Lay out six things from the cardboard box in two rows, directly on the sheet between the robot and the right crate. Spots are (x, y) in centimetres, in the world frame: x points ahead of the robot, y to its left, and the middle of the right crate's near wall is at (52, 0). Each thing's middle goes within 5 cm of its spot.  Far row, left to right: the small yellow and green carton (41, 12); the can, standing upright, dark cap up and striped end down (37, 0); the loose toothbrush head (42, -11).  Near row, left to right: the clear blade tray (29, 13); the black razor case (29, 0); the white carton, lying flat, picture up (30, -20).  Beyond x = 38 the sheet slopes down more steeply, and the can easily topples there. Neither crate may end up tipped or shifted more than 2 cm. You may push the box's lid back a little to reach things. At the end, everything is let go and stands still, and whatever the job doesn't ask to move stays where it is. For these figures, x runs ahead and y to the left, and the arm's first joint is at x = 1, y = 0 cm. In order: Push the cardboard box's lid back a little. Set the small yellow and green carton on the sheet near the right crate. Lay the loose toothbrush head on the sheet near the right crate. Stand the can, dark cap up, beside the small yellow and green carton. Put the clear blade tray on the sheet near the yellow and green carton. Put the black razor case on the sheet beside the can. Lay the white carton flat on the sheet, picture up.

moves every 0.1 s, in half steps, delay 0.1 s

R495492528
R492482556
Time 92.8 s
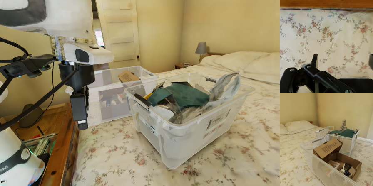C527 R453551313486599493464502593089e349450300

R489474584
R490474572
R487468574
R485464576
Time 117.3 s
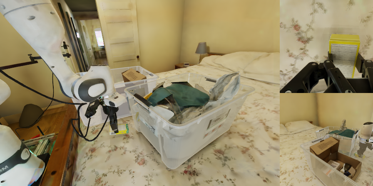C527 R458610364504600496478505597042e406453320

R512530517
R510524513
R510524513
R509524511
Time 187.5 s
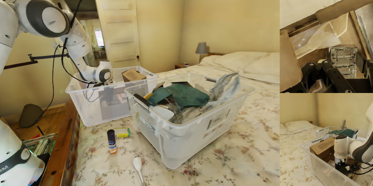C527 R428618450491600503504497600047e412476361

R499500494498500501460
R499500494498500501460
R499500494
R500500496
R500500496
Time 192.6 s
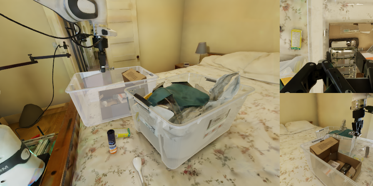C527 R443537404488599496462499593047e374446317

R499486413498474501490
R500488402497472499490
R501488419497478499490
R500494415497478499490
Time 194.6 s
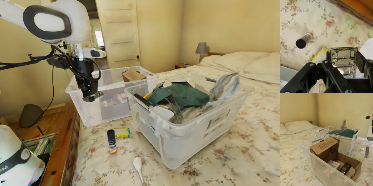C527 R437557355492599490422499562047e349450299

R502572490498486495490
R502584495498486495490
R504570498498486496490
R502574499497486497490
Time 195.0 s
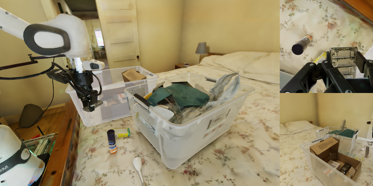C527 R435568353493599491419500559047e350450299

R503578503497486497490
R502588504497486497490
R502572505497486497490
R501578506495486498490
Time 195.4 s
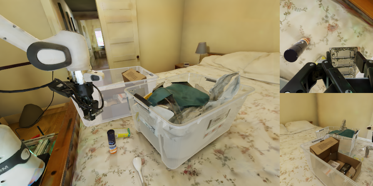C527 R434578352495599491417501556047e354448301

R501582508497484497490
R500592509497484497490
R500576509497486499490
R499582512496488502490
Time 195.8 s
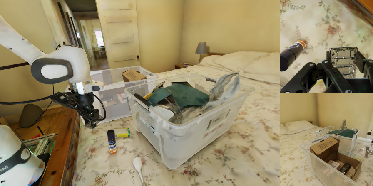C527 R432591351496599490415502552047e363446307

R502586514497490499490
R505588515497492499490
R505588515
R505582517
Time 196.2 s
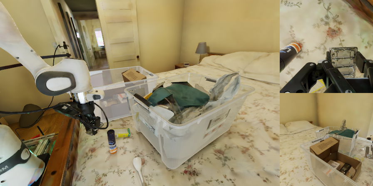C527 R430601351498599489412503548047e375446313

R507574521
R510564524
R511552526
R513544525
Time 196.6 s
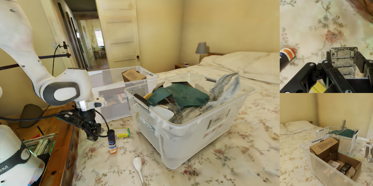C527 R429610351498599488412504547047e388447319

R515538524
R516534521
R517530519
R516528517
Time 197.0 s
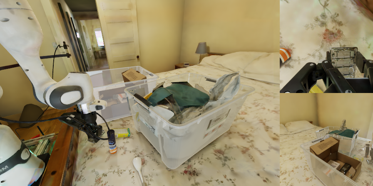C527 R429614352497599488412503547047e395449322

R514528518
R514526518
R513522519
R513518520500498500514
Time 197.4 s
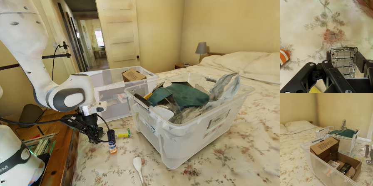C527 R429616351497599488412503548047e399450323

R511514521500498500514
R513512520500498500514
R513512519500498500507
R512510517
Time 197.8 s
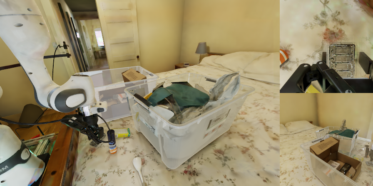C527 R429617352496599488412502548061e400451323

R508510514
R506508508
R504506505
hold
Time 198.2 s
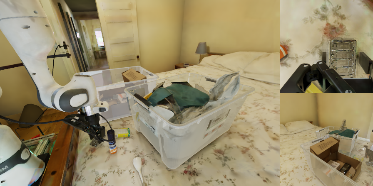C527 R431618354496599488412502547061e402452325

hold
hold
R499496498
R499496498
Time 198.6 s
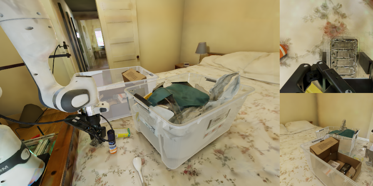C527 R431619354496599488412502547061e403452325

R499496498
R499496498
R499496498
R499496498
R499496498
R499496498
R499496498
R497496497
R497498497
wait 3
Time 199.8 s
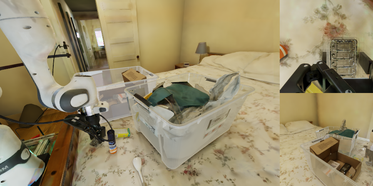C527 R431618354496599488412503547061e402452325

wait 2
R501462497
R504422494
R507382490
R510352483
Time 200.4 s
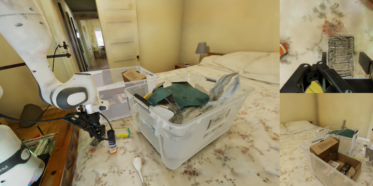C527 R431614355495599490413501549061e396450323

R512332482497492497500
R510324487499490498500
R507322495500490500500
R506322504501490502500
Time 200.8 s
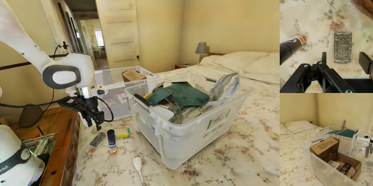C527 R435593354497599488412503547061e370446312

R507324510502490504500
R507326516502490505500
R507332532503490507500
R509336546502490510500
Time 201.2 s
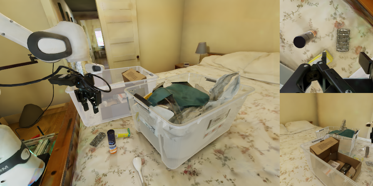C527 R438568354500599487410506544061e350450301

R511350574502484510512
R510364596501478513512
R508398608499472513509
R504430614496470517500
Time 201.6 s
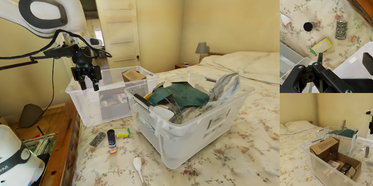C527 R440545362503599488408507538072e347451298

R504456614495468518500
R503476592495474518500
R503486592495476518500
R503490597494476516500
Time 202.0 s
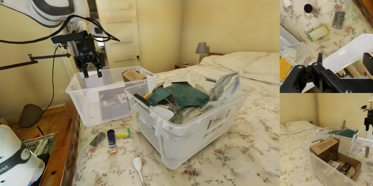C527 R441537375503599488404506527073e354448302

R503490606494474516500
R501492591493478514500
R502494593493476514500
R505496596493474514500
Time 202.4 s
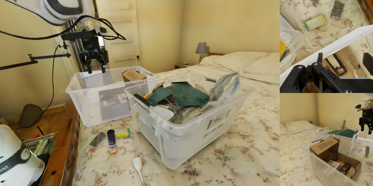C527 R441536387501599488402504518073e363446308

R506496604492472512500
R506496589492478512500
R505506592492476512500
R506516593492472512500
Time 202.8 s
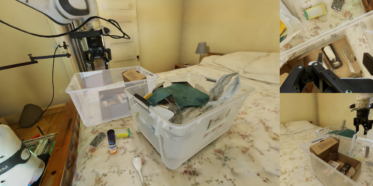C527 R442535399501599487400502508073e371446314

R508522602492468512500
R506522587492472512500
R506538583494474511500
R508552577494474511500
